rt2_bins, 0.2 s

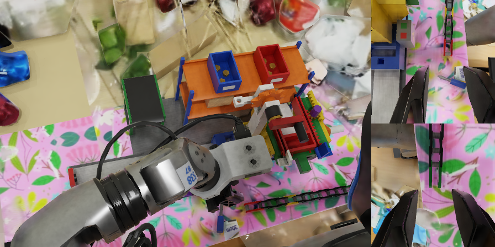R 141 -244 43, 3 26 -96, 100 -6 2, 34. L 180 4 95, -7 -58 -81, -100 6 4, 35. Camera 20 194 715, 40 -21 -89, -28 -95 10

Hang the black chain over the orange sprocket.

0 128 128 128 128 128 128 147 126 128 126 132 127 127 144
